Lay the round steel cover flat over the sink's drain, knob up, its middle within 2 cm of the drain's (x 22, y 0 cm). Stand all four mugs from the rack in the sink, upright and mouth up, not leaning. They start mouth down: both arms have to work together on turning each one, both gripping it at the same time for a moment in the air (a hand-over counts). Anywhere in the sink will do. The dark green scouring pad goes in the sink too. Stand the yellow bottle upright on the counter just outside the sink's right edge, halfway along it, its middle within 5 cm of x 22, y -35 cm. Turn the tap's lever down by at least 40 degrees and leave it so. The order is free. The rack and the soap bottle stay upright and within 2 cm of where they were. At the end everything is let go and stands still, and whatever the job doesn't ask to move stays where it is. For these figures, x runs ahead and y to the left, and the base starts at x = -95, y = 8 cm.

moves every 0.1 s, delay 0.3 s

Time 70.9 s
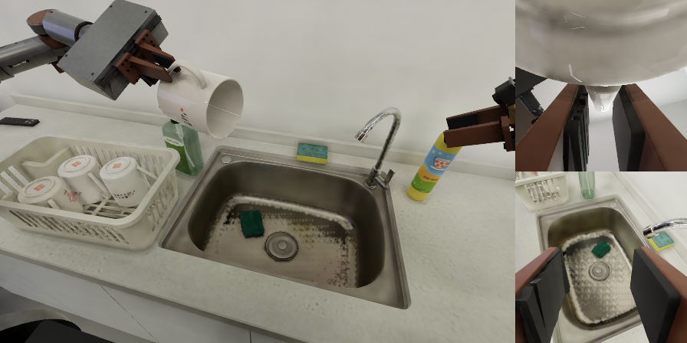C543 R572554330431557545555500584036e653582298 L469533339588507453545452576012e341554338 E515542

L501499519498493495490e497507497
L500499511500496497490e498504498
L500500504e500501500
hold
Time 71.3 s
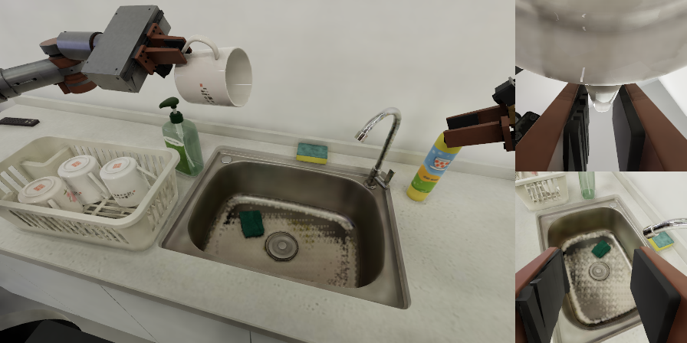C543 R572554330431557545555500584036e653582298 L470532352594492466526451583012e339559337 E515542

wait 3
R495499503499501502500e497502501
R481497510496502508500e490508504
R463495518492503516500e479516507
R448494525488503522500e469523508
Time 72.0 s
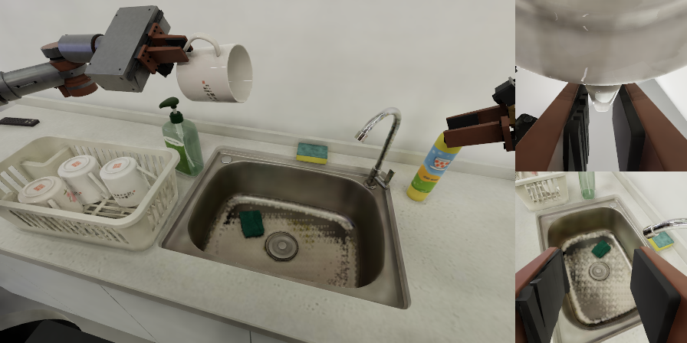C543 R571554330431557545555501583036e652583298 L470532354594490468523450583012e338560336 E515542

R437495530486504526500e461528508
R431496533484505528500e455531506
R428498531482505528500e451531504
R429500528481505527500e450529501
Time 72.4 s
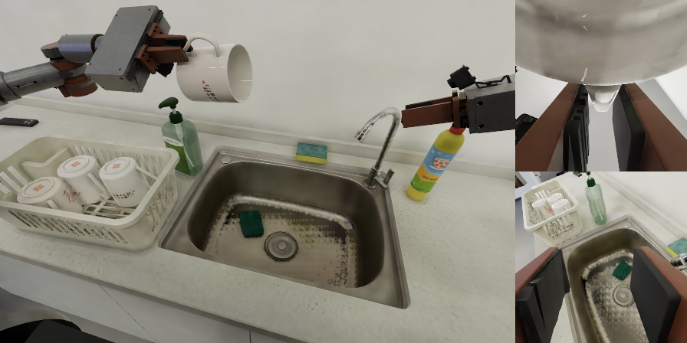C543 R554551339420543542556527578036e643590301 L470532354594490468523450583012e338560336 E515542

R432501523482504526500e452527497
R439502517485503523500e456524494
R449503512488502518500e462519494
R461503507490501513500e471513494
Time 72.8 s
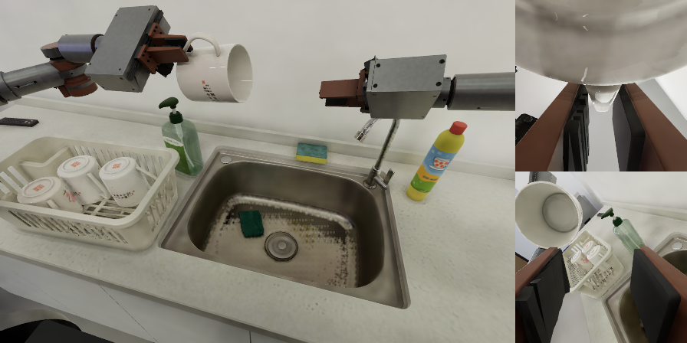C543 R524549352411518541542568561036e624602301 L470532354594490468523450583012e338560336 E515542

R477502502494501508500e482507496
R491501500498501503500e493503498
R498501500
hold
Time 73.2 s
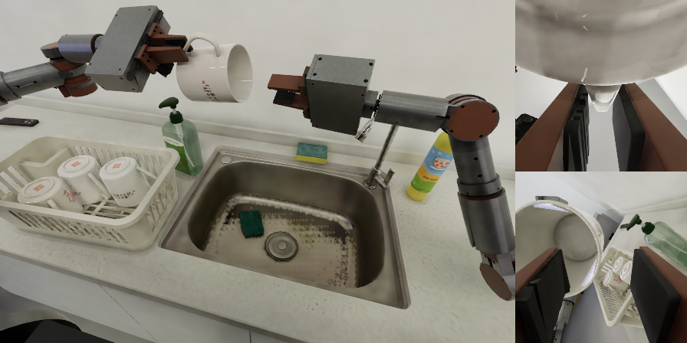C543 R505550356409504542525585546036e610609299 L470532354594490468523450583012e338560336 E515542

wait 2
R491500504500501499500e488499501
R471502512500503497500e460498499
R455504514499504496500e440497496
R461503507499502498500e450496494
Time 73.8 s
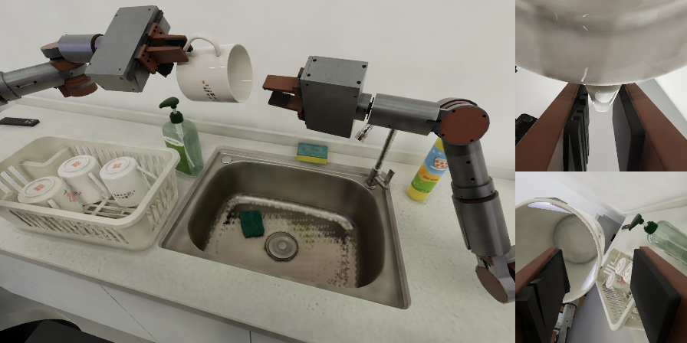C543 R503550357410503543524586545036e606609298 L470532354594490468523450583012e338560336 E515542

R482500501e478498497
R496499500
hold
hold
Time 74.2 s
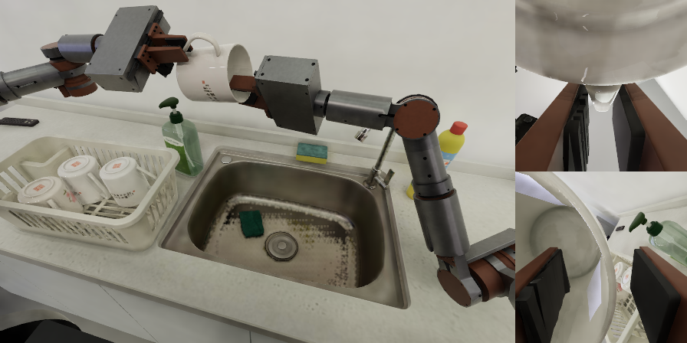C543 R488552360412507546530585543036e589609297 L470532354594490468523450583012e338560336 E515542

hold
R500500500500500500464
R500500500500500500464
R500501500500500499485
R500500500501500499492
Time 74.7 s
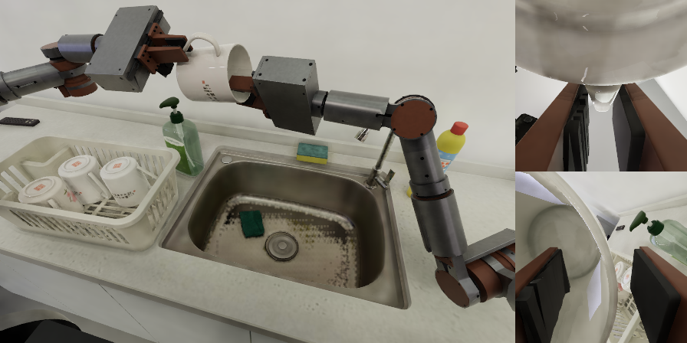C543 R488552360412507546530585543026e588609297 L470532354594490468523450583012e338560336 E515542

R500499500501500500492
R500500500501500499492
hold
hold
hold
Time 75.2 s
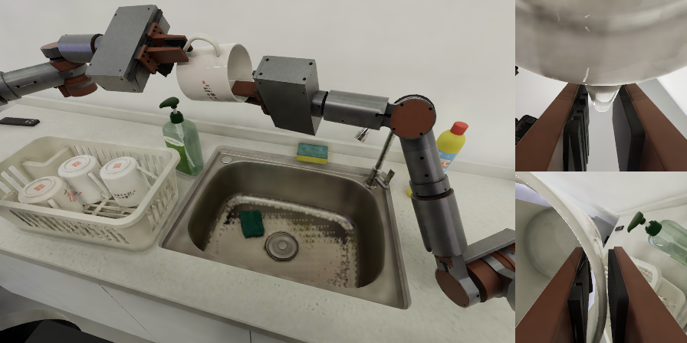C543 R488552361412508547530586541009e588608297 L470532354594491468523448582012e338560336 E515542

hold
L500500500499500500514
L500500500499500500512
hold
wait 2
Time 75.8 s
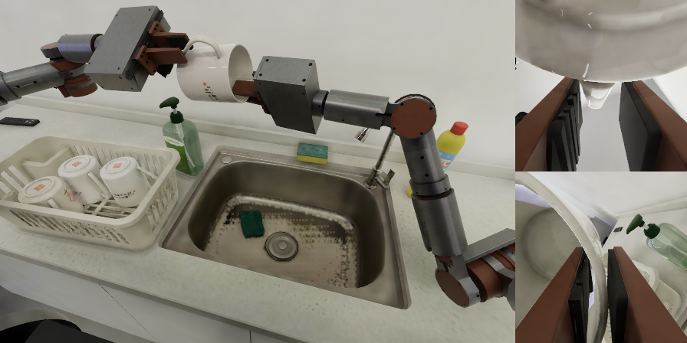C543 R488553361412508547531584544009e588608297 L470532353594490468524451584023e338560336 E515542

hold
L495492501
L490484503
L489481503
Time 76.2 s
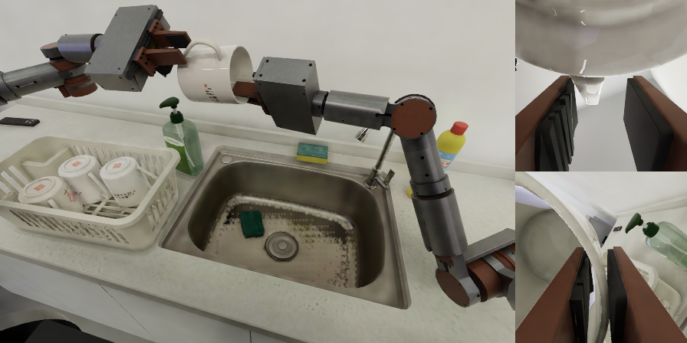C543 R488553361412508547531585543009e588608297 L470532354594490468523450584025e338560336 E515542

L489482503
L494490501
L498497501
hold
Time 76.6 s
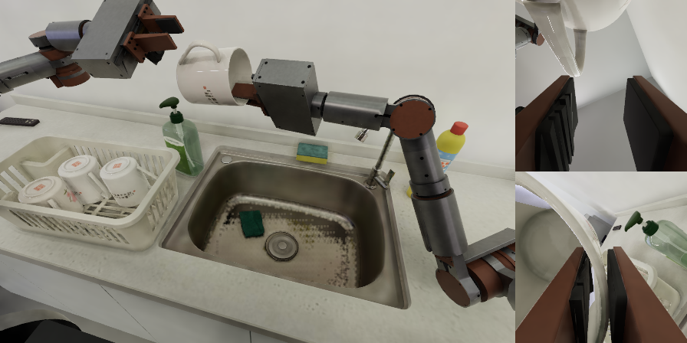C543 R488553361412509547532584543009e588608297 L467525355594490468523450584025e337558335 E515542

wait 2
R500506501500500498492e501501500
R502524503501500492492e506502500
R504547505503499483492e513504500
R510570507504497476492e519504500
